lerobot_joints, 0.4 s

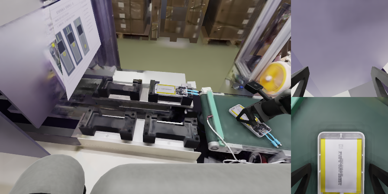R joints -54 87 -74 -107 64 27 -14, 413 -359 203, 37 21 -90, 46 -89 -1, 85. L joints 44 17 125 -132 27 -37 -84, 162 463 503, 91 25 -32, -34 3 -94, 89. Torso joints 668. Base. Camera 62 59 676, 69 -1 -72, 0 -100 1
{"right_j1.pos": -53.7, "right_j2.pos": 86.8, "right_j3.pos": -74.0, "right_j4.pos": -107.3, "right_j5.pos": 64.1, "right_j6.pos": 26.9, "right_j7.pos": -13.5, "right_grip.pos": 95, "left_j1.pos": 44.3, "left_j2.pos": 16.8, "left_j3.pos": 124.9, "left_j4.pos": -131.6, "left_j5.pos": 27.4, "left_j6.pos": -37.1, "left_j7.pos": -83.8, "left_grip.pos": 99, "t1.pos": 667.6, "forward.pos": 0.0, "left.pos": 0.0, "turn_left.pos": 0.0}

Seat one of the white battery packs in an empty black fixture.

{"right_j1.pos": -53.7, "right_j2.pos": 86.5, "right_j3.pos": -74.3, "right_j4.pos": -107.2, "right_j5.pos": 63.6, "right_j6.pos": 26.9, "right_j7.pos": -12.9, "right_grip.pos": 94, "left_j1.pos": 44.3, "left_j2.pos": 16.8, "left_j3.pos": 124.9, "left_j4.pos": -131.6, "left_j5.pos": 27.4, "left_j6.pos": -37.1, "left_j7.pos": -83.8, "left_grip.pos": 99, "t1.pos": 667.6, "forward.pos": 0.0, "left.pos": 0.0, "turn_left.pos": 0.0}
